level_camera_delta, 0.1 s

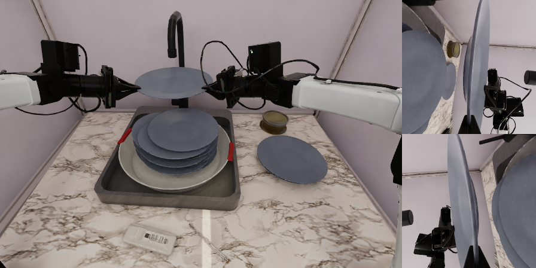R 19 277 545, -82 29 48, 25 96 -15, 3. L -186 277 537, 84 27 47, 22 -96 15, 3. Camera 563, 1 64 77, 100 -2 0

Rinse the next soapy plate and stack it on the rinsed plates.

R500499498499499501497 L500497500501500499497
